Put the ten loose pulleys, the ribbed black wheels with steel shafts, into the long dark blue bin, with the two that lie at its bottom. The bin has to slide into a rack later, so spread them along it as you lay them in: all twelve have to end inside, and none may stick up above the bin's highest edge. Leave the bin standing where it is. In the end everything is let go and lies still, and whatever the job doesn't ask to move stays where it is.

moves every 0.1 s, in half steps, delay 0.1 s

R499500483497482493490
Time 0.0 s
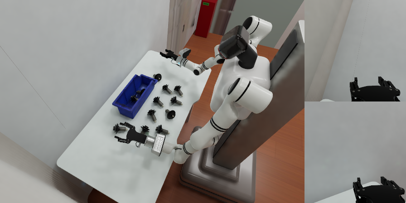C552 R524714545426503568567515573062e610667472 L460691357407471523531475592062e559667333

R497500469494466485490
R523506448491440465493
R521508425491416449500
R528500424502426440500
R519488435514442439500
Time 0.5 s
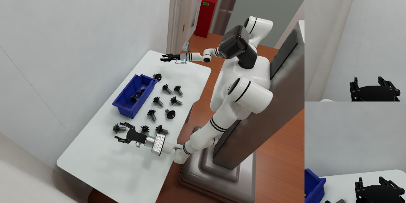C552 R522715526407531521526513596052e635657490 L460691357407471523531475592062e559667333

R500486421508474448500
R501484462510500467500
R507504436501508467500
R513514455502510471500
R495506434495522474500
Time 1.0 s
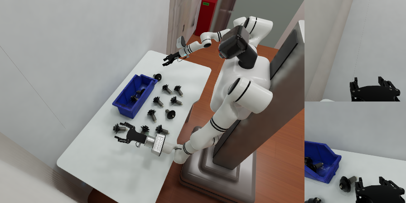C552 R524714510424564511515501599052e637644501 L460691357407471523531475592062e559667333

R504506455495538474500
R490496428494544472500
R496498443495538474500
R486490404490540478500
R494496389486558473500
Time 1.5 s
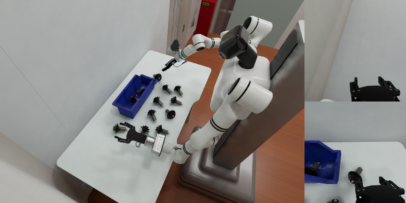C552 R526715497455583534555496583052e614658486 L460691357407471523531475592062e559667333

R484496345489530485500
R482496335
R492506344e439496426
R494508347e441486426
R492514355
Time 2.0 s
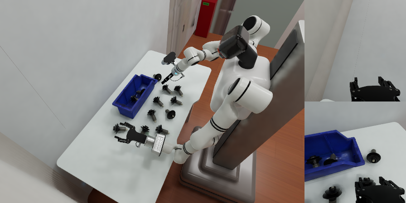C552 R524716462465587535567497574052e590660466 L460691357407471523531475592062e559667333

R495520351
R496524364e409420444
R490520389503494501500e409398438
R484510430505496502500
R485500456503494503500
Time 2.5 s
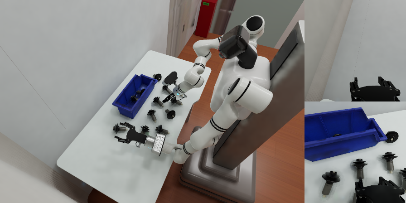C552 R525723430466588535567496574052e572646450 L460691357407471523531475592062e559667333

R494498476
R497498493
hold
hold
hold
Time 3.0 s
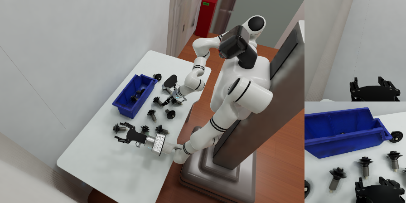C552 R524723426465587535565496576052e568641445 L460691357407471523531475592062e559667333

R492510506
R487520510
R480534515
R476546519e494488492
R474544520
R474536520
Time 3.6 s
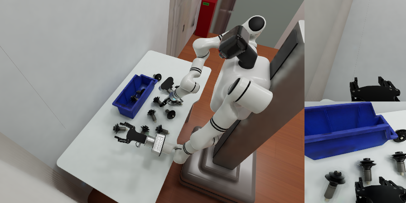C552 R518733430465587535565496576052e568639444 L460691357407471523531475592062e559667333

R481530517
R483522512
R487514506
R493508503
R497502497500500500460
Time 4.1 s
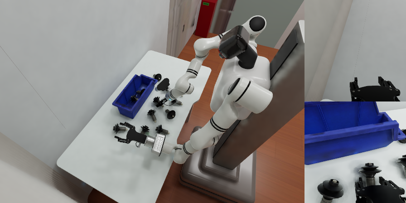C552 R514738434465587535566496575052e567637442 L460691357407471523531475592062e559667333

R499500498500500500460
R498500496500498500462
R500500500500500500473
R500500500500500500473
R500500500500500500473
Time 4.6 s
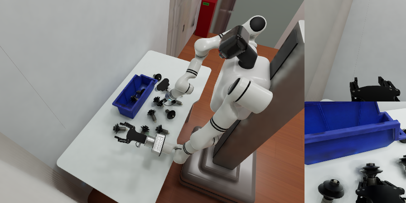C552 R515738434465587535566496575028e566634442 L460691357407471523531475592062e559667333

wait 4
R500482500
R500462500
R495418502
R493384505
R482366514499500503490e480428553
R478362520497500503490e487426560
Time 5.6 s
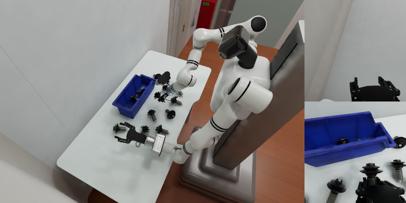C552 R516721432466588534565496576028e563625449 L460691357407471523531475592062e559667333

R454386553481498506490
R434410578465494509490
R417450613458498510490
R413484620456498509490
R426502614460502504490
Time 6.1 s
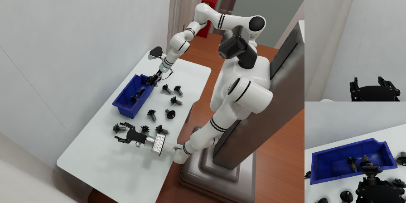C552 R498699449459591503556523580028e568613478 L460691357407471523531475592062e559667333

R435504599464504503490
R457506561473504503490
R475508537483506501490
R491506509491500500490
hold
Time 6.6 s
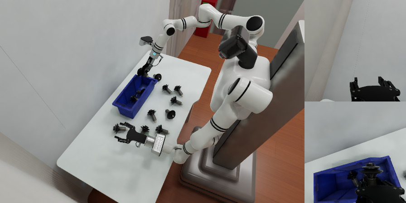C552 R488700464457589486556538574028e575618489 L460691357407471523531475592062e559667333

R500500496
hold
hold
hold
hold
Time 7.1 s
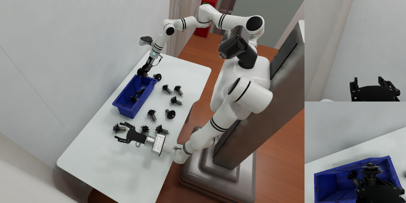C552 R488700464457589485556539573028e575620488 L460691357407471523531475592062e559667333

R499518498502500499490
R498534501506500499490
R501560502508500499490
R501576502511500500490
R504584498506500499490
R504582494
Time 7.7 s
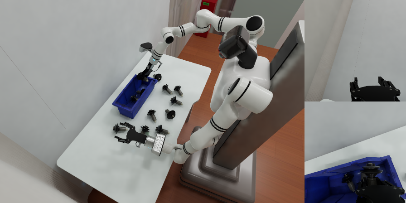C552 R487715464457590491556534576028e573626484 L460691357407471523531475592062e559667333

R504574500
R505566498
R502552495
R504542494
R502526495
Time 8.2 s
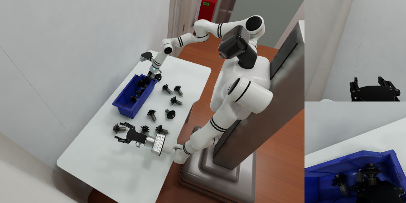C552 R488730464457590491556534576028e573634478 L460691357407471523531475592062e559667333

R501518497
R500508496499500498514
R501502493499500498509
R499498494500500500506
hold
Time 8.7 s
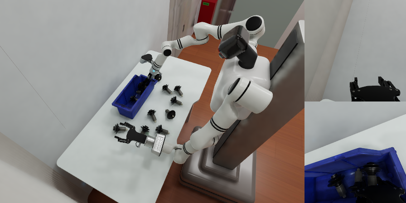C552 R488732464458590491557534575037e573636475 L460691357407471523531475592062e559667332

hold
R502502504
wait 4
R504480505 L503502501503506492490
R509462509 L503504503506510484490
R529428535507498497500 L509510490510518467494
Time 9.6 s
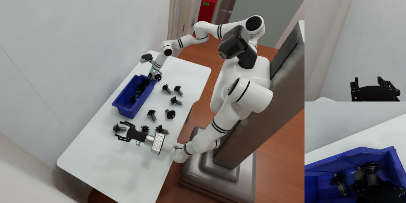C552 R488729464458590491557534575037e573634478 L460691359407474526533472590056e561666326

R550406554512498492500 L512514492515526454500
R567406582520498487500 L516514486513524446500
R582420597527498482500 L515516489513522442500
R592444599529496481500 L515514495513520440500
R599462600526498480500 L513514494511518441500
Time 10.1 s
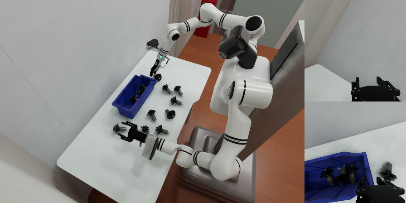C552 R508709481471595506557513581037e582617495 L463695360412515546529440575053e567649297

R605480604523498479516 L514514498510512439500
R607486603522498481516 L513512499506510440500
R609490603513500490510 L518512507507504438500
R606490602 L512510501502502440500e430406490
R600490598 L516508511503494437500
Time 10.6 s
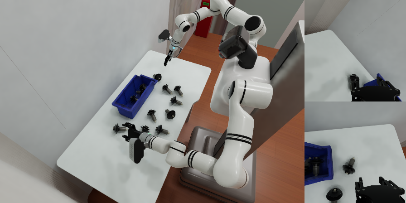C552 R532706504482597519555494583052e594608505 L467699361434551554496425566053e558629287

R590492585 L506502504495494443500
R561494558 L501496506494492446500e426440531
R540494537 L512506508497486440500
R514496511 L508502512494484442500
R504498505 L508502514494480442500
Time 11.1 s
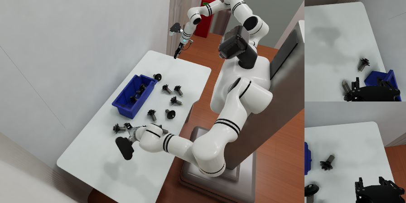C552 R549704520483596520557493582052e612603511 L472703360471584546443446563053e537613296

L509502520492478442500
L512504521490476443500
L528522534491482456500
L543542542494488468500
L552570538498496481500
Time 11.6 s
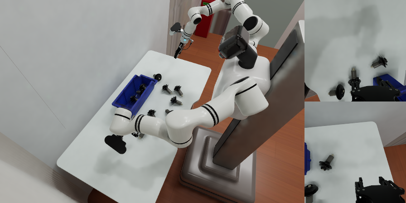C552 R549704519483596520557494582052e612603511 L478709364503594535416483551053e523615312

L549584535
L539570520
L526546508
L508520503
L506508499
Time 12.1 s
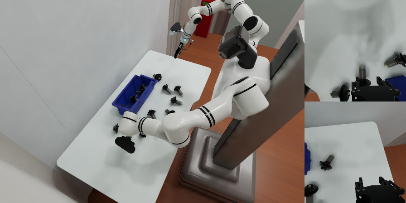C552 R549704519483596520557494582052e612603511 L485722369505593536415485551053e522623315

hold
hold
L503512503
L507522506
L512538512
L512550517
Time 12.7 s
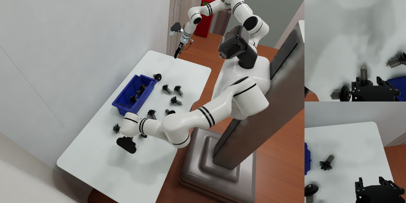C552 R549704519482596520557494582052e612603511 L486725370505593536415485551053e523625316

L515550524
L514544527
L510534522
L507526521
L505516515
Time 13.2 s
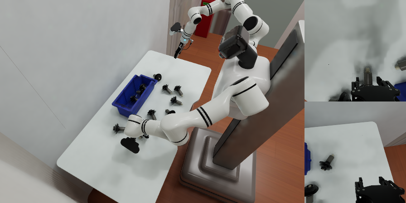C552 R549704519482596520557494582052e612603511 L488736375505593535415485551053e523631321

L503510512
L500506504498500501460
L501502502498500501460
L501498502500500500461
L500498500500500500475
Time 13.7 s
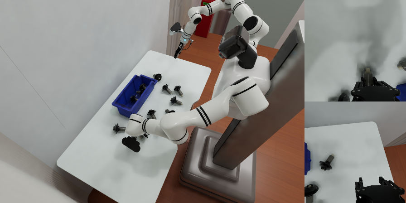C552 R549704519482596520557494582052e612603511 L489738376505594535415486551026e523633323

L498498501500500500475
L498500501500500500475
hold
hold
hold
